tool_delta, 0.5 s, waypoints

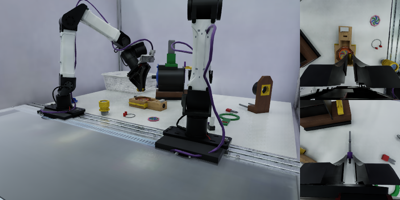R 228 235 982, 18 43 89, 98 2 -21, 18. L -37 186 1022, 55 74 -40, -56 -3 -83, 17. Camera 284, 0 23 97, 100 0 0

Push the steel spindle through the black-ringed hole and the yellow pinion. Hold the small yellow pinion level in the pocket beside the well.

R515483487544507480482 L511479552503510511483
